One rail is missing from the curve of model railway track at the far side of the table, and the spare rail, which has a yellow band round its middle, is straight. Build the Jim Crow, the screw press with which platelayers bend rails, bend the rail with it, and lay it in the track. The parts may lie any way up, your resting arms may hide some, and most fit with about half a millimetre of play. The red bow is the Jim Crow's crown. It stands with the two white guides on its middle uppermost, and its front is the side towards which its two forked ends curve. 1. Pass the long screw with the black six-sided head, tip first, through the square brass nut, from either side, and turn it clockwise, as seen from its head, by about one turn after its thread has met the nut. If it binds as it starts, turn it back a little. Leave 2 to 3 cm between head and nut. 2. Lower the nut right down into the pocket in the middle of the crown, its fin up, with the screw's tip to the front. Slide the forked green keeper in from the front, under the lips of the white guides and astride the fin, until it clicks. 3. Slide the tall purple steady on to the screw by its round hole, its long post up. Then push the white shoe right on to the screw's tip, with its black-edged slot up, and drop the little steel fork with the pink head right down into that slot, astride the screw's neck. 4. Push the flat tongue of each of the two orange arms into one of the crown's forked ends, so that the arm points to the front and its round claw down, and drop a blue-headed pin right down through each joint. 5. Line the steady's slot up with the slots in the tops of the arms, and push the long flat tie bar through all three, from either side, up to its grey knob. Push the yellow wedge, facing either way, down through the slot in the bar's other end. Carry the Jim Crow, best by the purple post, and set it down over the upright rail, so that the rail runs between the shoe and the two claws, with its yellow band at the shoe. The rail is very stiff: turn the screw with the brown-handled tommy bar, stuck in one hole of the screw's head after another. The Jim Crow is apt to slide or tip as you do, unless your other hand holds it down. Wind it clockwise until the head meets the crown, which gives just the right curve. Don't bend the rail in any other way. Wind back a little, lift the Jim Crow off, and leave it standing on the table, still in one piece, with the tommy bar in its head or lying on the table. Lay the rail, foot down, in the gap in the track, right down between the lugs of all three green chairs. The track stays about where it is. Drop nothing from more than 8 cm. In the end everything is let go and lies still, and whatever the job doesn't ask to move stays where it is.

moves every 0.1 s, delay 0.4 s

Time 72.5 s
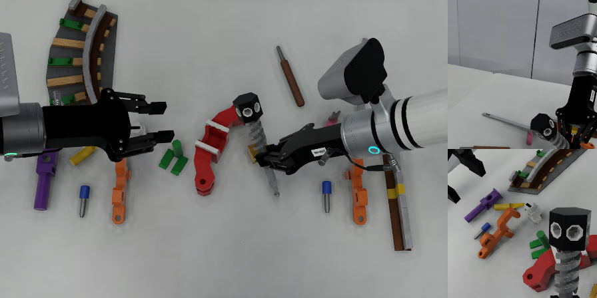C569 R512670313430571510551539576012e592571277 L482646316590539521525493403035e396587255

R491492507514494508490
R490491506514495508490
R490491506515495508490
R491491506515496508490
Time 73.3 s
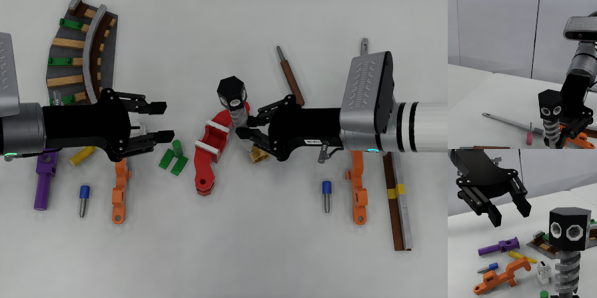C569 R504661320414545522528507596012e595588267 L482646316590539521525493403035e396587255

hold
hold
hold
hold
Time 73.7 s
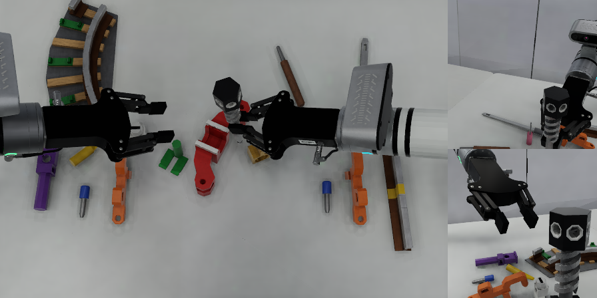C569 R502659321411538523525499597012e593594264 L482646316590539521525493403035e396587255

hold
L515502504
L529504508
L527502505
L525503504
L525505505501500500500
L525504504
L520504502
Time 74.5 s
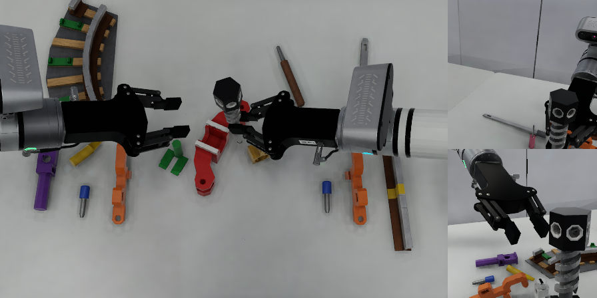C569 R502659321411538524525499597012e594594264 L488647318589539521526493404035e399588257

L516505502
L513505502
L511504502
L508503501
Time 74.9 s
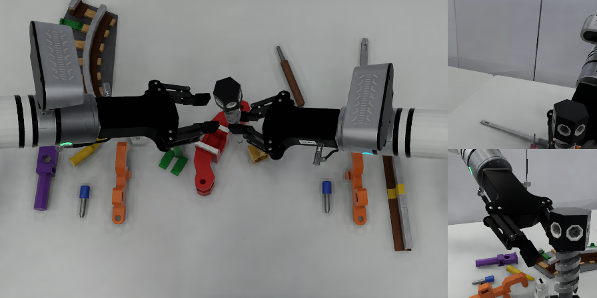C569 R502659321411538524525499597012e594594264 L496649320589539521526494404035e403590260

L507502500
L507503500
L508503501
L508503501
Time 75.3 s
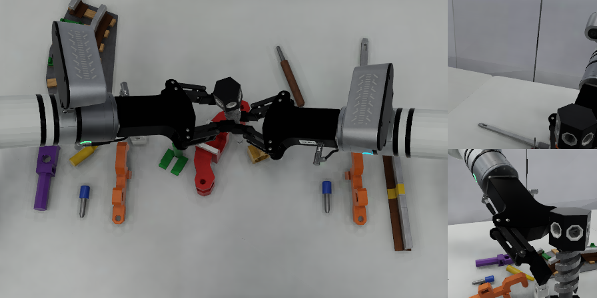C569 R502659321411538524525499597012e594594264 L501651321590539521526494404035e406592262

L506502500
L504501500500500500466
L502501500500500500466
L501500500500500500479
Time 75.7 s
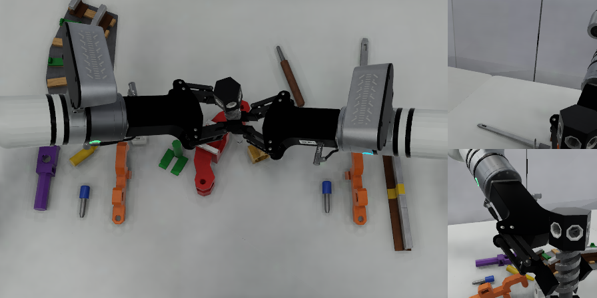C569 R502659321411538524525499597012e594594264 L503652322589539521526494404035e408593263

L501500500500500500480
L501500500500500500480
hold
hold
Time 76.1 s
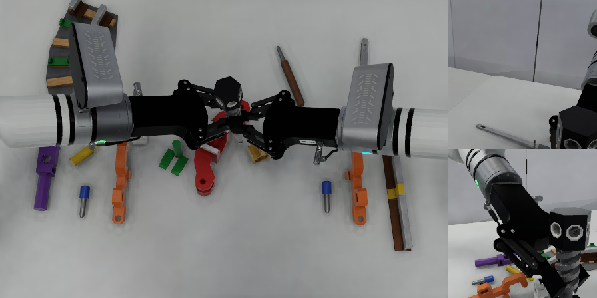C569 R502659321411538524525499597012e594594264 L505652322590539521526494404021e409594263

hold
hold
R500500500500500500523
R500500500500500500523
R500500500500500500518
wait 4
R505498499
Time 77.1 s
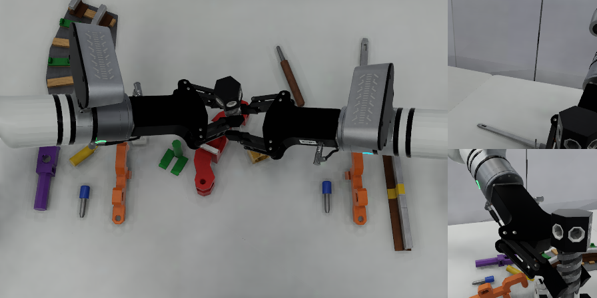C569 R502659321410538524525499597033e594594264 L505653322589540521526494404021e409594263

R509496498
R521492496 L499501500502503505490
R530488493 L499503500503506509490
R532489494 L498502502505507510490
R518487498500500492509 L497502503505508511490
R505482500500499485509 L497503502505510513490
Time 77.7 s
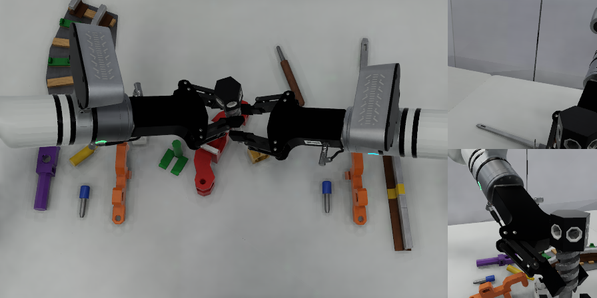C569 R504658320410538523525499597033e596592263 L505653322589540520525494403021e409593264

R502477504502498482506 L498502504506511514490
R504478506502498481500 L497502504506512514490
R503477506502497481500 L498500504504507508490
R501474507503496482500 L499499504502502502490
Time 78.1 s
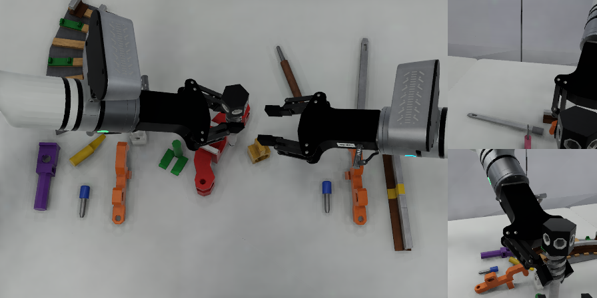C569 R512653317413544522525499597039e603583262 L505655321584552513514501401021e410586270

R499473508503495482500 L498501502
R498473507503495482500 L498500502
R496472506503495483500
R495472505502494483500
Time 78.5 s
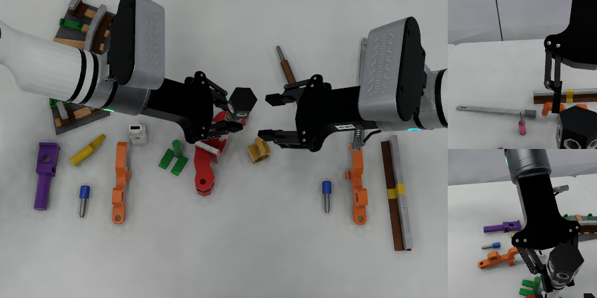C569 R513647317425563520522496598042e604561269 L505655321577563506501508400021e414578277

R494473503500494483500
R494473503500494483500
R494477501500494485500
R495482501500494487500
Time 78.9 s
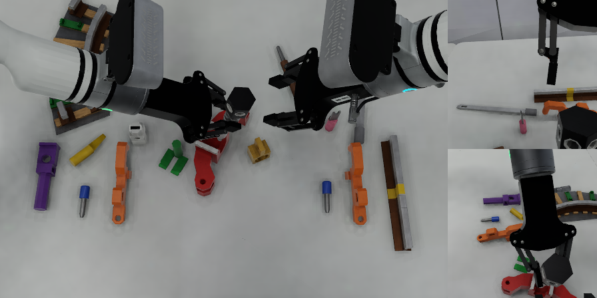C569 R514638318443580517516491598042e590536275 L504656321577564506501508400021e414578277

R497486501499496489500
R498492500500498494500
R499494500500498495500
R501495500499498494500
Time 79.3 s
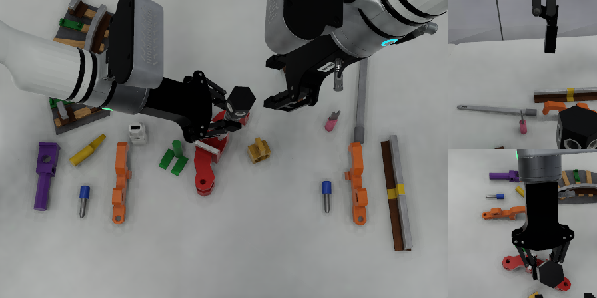C569 R513628319464593512506490599042e571521274 L504655321577563506501508400021e414578277

R498493501499498494500
R500494500499498494500
R500493500500498495500
R500493500500499495500
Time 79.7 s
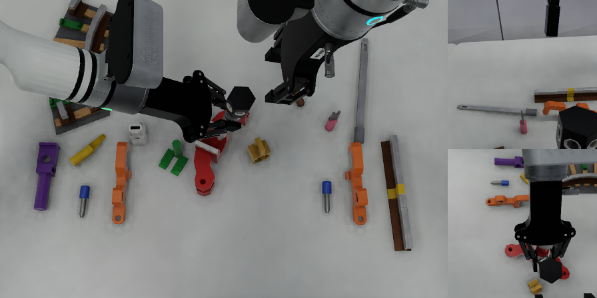C569 R513625319472596510503490600042e564519273 L504655321577563506501508400021e414578277

R500495501500499496500
hold
hold
hold
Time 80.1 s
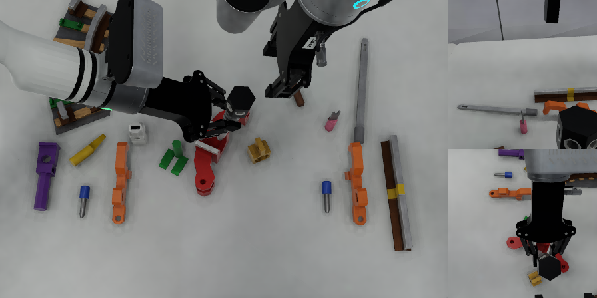C569 R512622319479597508499491600042e558519273 L504655321577563506501508400021e414578277

hold
R493513501
R486527501
R489524499
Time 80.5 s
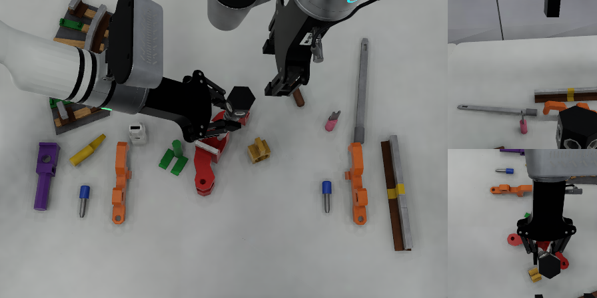C569 R512621319482598508498492600042e556519273 L504655321577563506501508400021e414578277

R491522500
R490523502
R492523499
R495519500
R497516501
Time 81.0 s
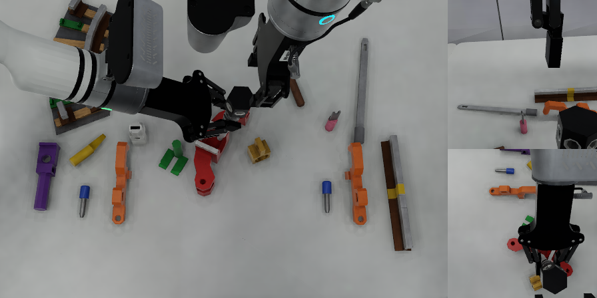C569 R508628319483598508498491600042e552523275 L504655321577563506501508400021e414578277

R498514501
R499511501
R500508501
R500507500
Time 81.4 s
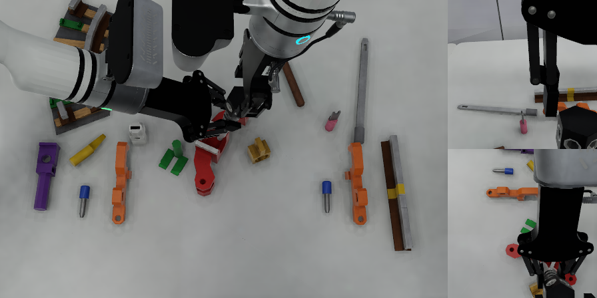C569 R505635320483598508498491600042e549527277 L504655321577563506501508400021e414578277

R499508501
R499508501
R500508501
R500506500
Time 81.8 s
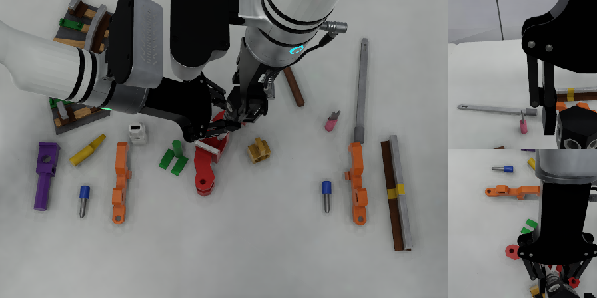C569 R504640320483598508498491600042e548530279 L504655321577563506501508400021e414578277

R500503500500500499460
R500501500500500499460
R500500500500500500471
R500500500500500500471
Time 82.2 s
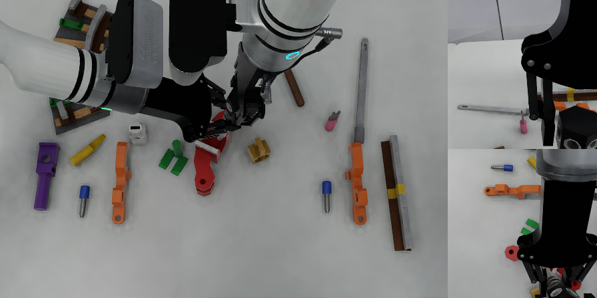C569 R504643320483598508498491600042e547531280 L504655321577563506501508400021e414578277

R500500500500500500471
hold
hold
hold
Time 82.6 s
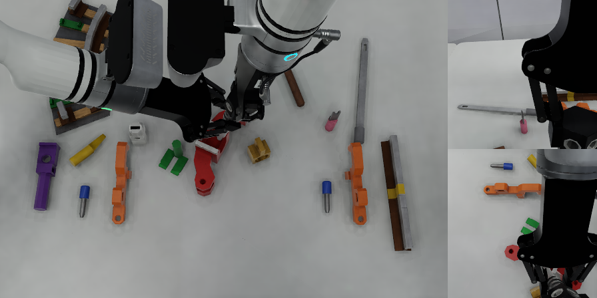C569 R504643320483598508498491600030e548532280 L504655322577564506501508400021e414578277

hold
R512492499497504505490 L500500500500500500523
R523484497494509510490 L500500500500500500523
R530479498492513513490 L499502501500499501518
R529478500491513513490
R530479500491512512490
R529479499491512512490
R529479499490512512490
R529479499489512512490
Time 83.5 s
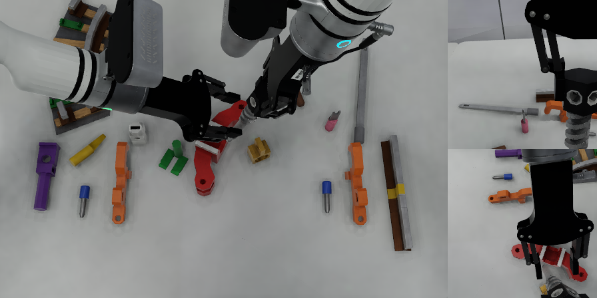C569 R512637319471596502509501600030e562530280 L504656322577564507502508400042e414578277

R529480499489511512490
R529480498488510511490
R528480497487510511490 L496497500
R526480496487510511490 L492494499
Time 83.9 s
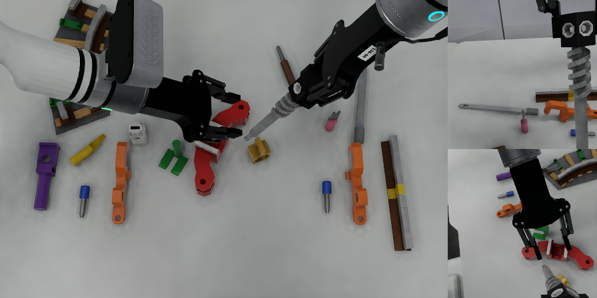C569 R522630318457590495521515597030e577531278 L504656322577564506502508400042e414578277

R523483496488508510490 L482486499
R520485497490506509490 L475479499
R515488496491505507490 L474479501
R506495496494502504490 L486504498499494502500
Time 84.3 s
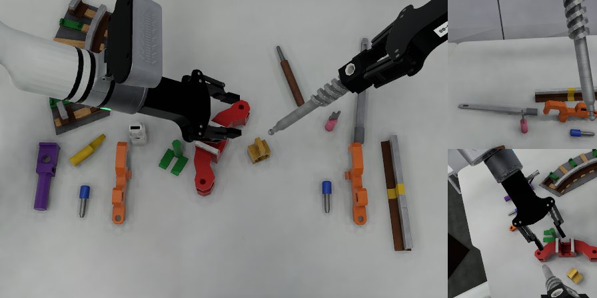C569 R536620317441580487532537587030e586539278 L503655321577564506502508400042e413577276

R498500497 L498527495497488503500
R495500498e502498499 L502527492497490502500
R498499500e505494497 L504524494498490501500
Re505494497 L504527495498488502500
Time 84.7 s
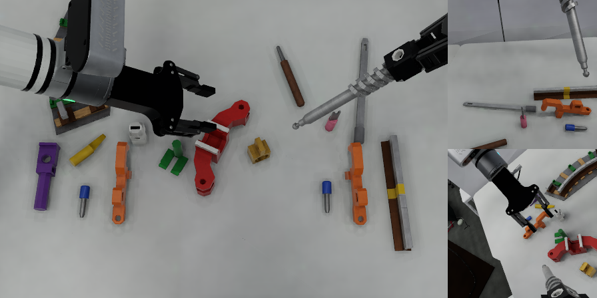C569 R545614317433572483535551578030e587550280 L495649321576564508503508400042e407573274

Re505494497 L504526493498490502500
Re505493497 L504513497499495500500
Re505492497 L503511497499496500500
Re505492497 L503513497499494500500
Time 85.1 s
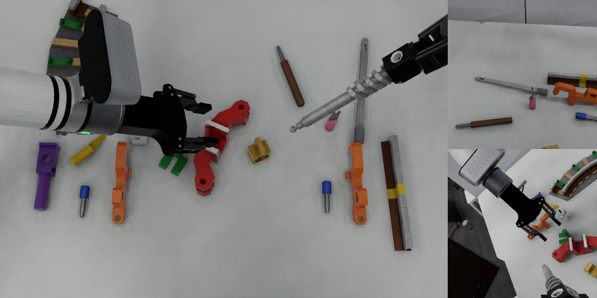C569 R544614316432571482534553578030e585553281 L495660319572568517520504402042e405575272

Re505492497 L503513495499495500500
Re505492497 L503510497499496500500
Re506492497 L502508497499497500500
Re506492497 L503507497499497500500
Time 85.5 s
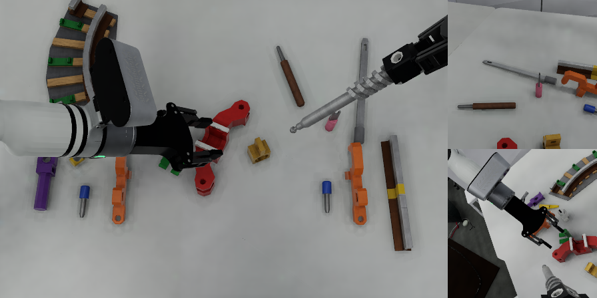C569 R544614316432571482534553578030e585553281 L496666318569569522528503404042e406576272

Re506492497 L503507498499497500500
Re506492497 L503506498499498500500
Re506492497 L503506498499497500500
Re506492497 L503504498
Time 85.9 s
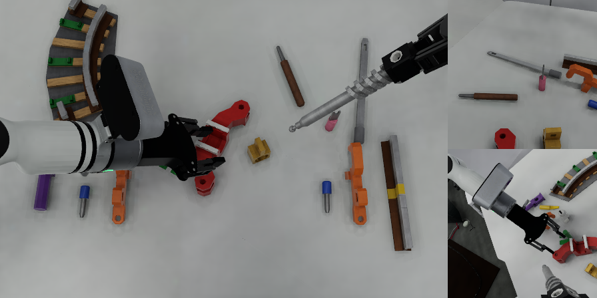C569 R544614316431570482534553578030e585553281 L496671317567570526535502406042e407578272

Re506492497 L503501498
Re506492497 L502500499
Re506492497
Re506492497
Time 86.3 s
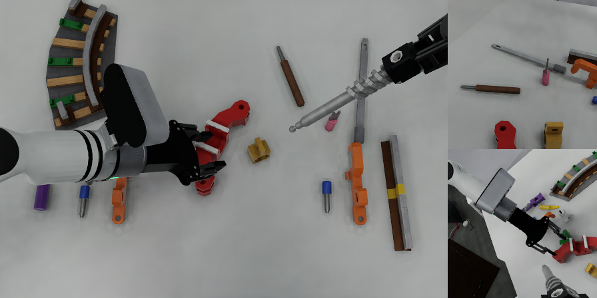C569 R544614316431570482534553578030e585553281 L497674316565570528538501408042e408579273

Re506492497
Re506492497
Re506492497
Re506492497
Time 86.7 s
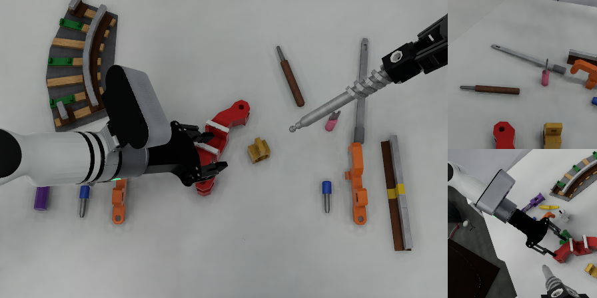C569 R544614316431570482534553578030e585553281 L497674316565570528538501408042e409579273

Re506492497 L512507505
Re506492497 L525514510
Re506492497 L524511507
Re506492497 L522511505
Re506492497 L521513508
Re506492497 L521511506
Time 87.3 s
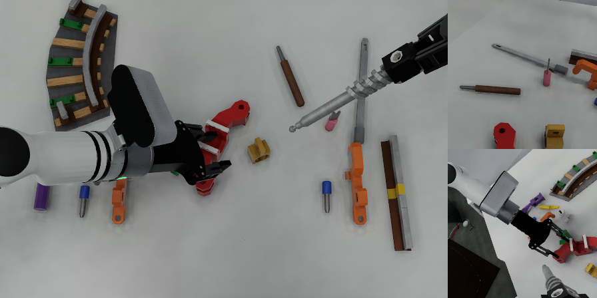C569 R544614316431570482534553578030e585553281 L500676318565570529539501408042e411581274

Re506492497 L517510502
Re506492497 L512509503
Re506492497 L510509502
Re506492497 L508507502
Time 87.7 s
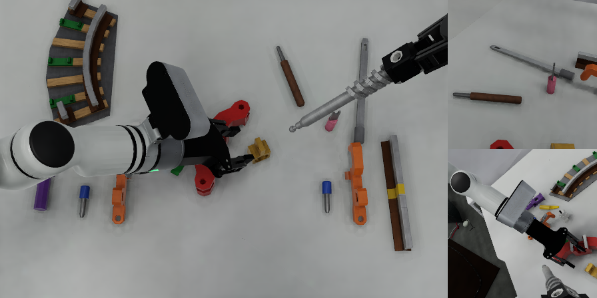C569 R544614316431570482534553578030e585553281 L508681321565570529539501408042e420587276

Re506492497 L506505501
Re506492497 L505505501
Re506492497 L505505501
Re506492497 L505505501
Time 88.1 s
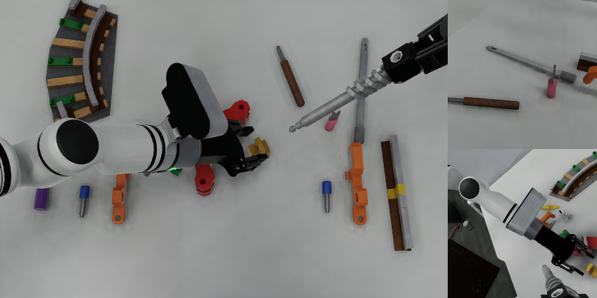C569 R544614316431570482534553578030e585553281 L513684323565570528539501408042e425591275

Re506492497 L504505501
Re506492497 L503504501
Re506492497 L502502500499500500460
Re506492497 L500501500499500500460
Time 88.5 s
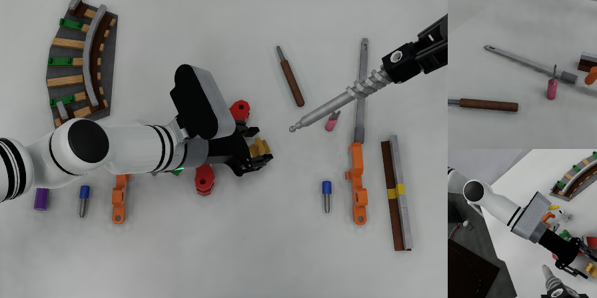C569 R544614316431570482534553578030e585553281 L515686323566570528539501408042e428593275

Re506492497 L500500501500500500472
Re506492497 L500500500500500500479
Re506492497 L500499500500500500479
Re506492497 L500500501500500500479
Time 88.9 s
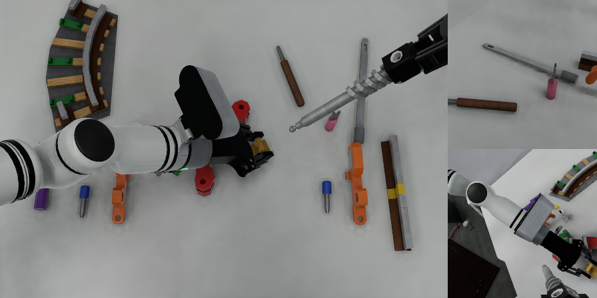C569 R544614316431570482534553578030e585553281 L516688323566570528539500408026e430595274

Re506492497
Re506492497
Re506492497
Re506492497
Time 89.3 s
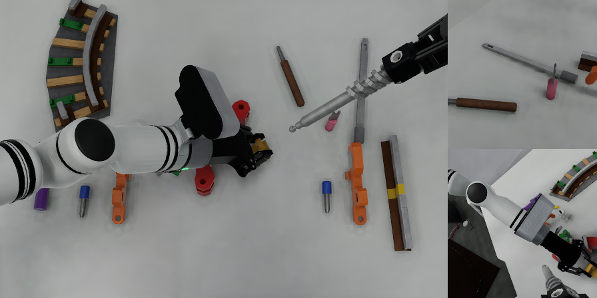C569 R544614316431570482534553578030e585553281 L516688323566570527539500408023e430595274

Re506492497 Le503493506
Re506492497 Le507486511
Re506492497 Le510484513
Re506492497 L498499503e513482513
Re506492497 L494503502e518478516
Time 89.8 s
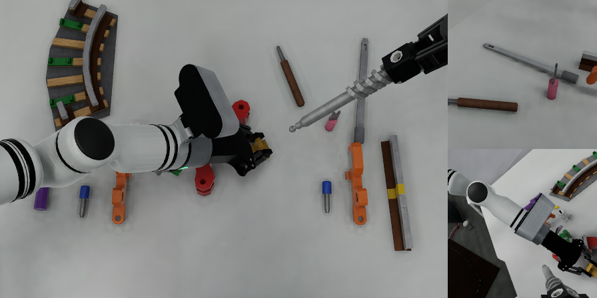C569 R544614316431570482534553578030e585553281 L516688324566570528538501408023e430594275

Re506492497 L491506501502502504490e516481514
Re506492497 L491506503503502505490e514484511
Re506492497 L489506505503502505490e511487509
Re506492497 L489505505503501505490
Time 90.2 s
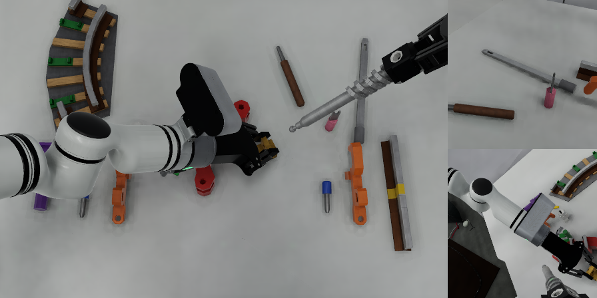C569 R544614316431570482534553578030e585553281 L518686323568568527540497408023e433591278

Re506492497 L490505505503501505490
Re506492497 L489508501503503505490
Re506492497 L488509501503503505490
Re506492497 L488509501502502505490
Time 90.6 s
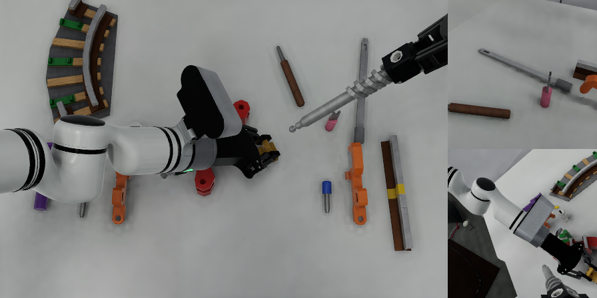C569 R544614316431570482534553578030e585553281 L519686323568568527540496408023e435588280

Re506492497 L489509500502503506490
Re506492497 L494504502502502503490
Re506492497 L496501502
Re506492497 L496502501
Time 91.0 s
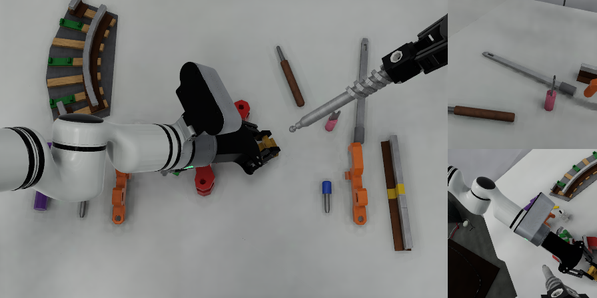C569 R544614316431570482534553578030e585553281 L518686323568568528540497408023e435587280

Re506492497 L498502500
Re506492497
Re506492497
Re506492497
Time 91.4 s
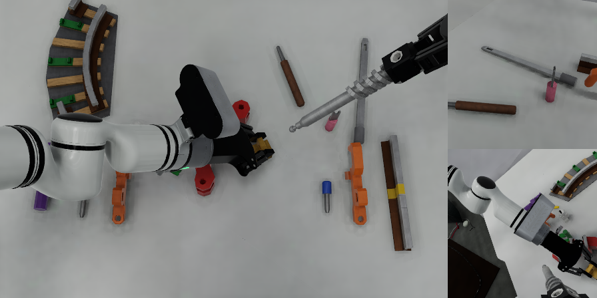C569 R544614316431570482534553578030e585553281 L516687323566570527538500408023e436587281

Re506492497 Le493506496
Re506492497 Le487512491
Re506492497 L497503499e486515488
Re506492497 L497501501e487517486
Re506492497 L499499504e486522482
